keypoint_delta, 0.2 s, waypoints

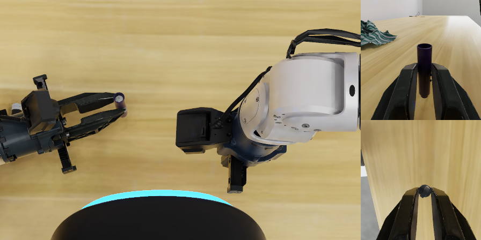R 64 730 189, -18 98 1, 4 -1 100, 12. L -65 772 258, 95 -1 32, 32 -1 -95, 13. Camera 842, 1 95 30, 100 -1 0

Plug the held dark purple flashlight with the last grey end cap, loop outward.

R470491521500500502502501491 L500500500496500512504499488
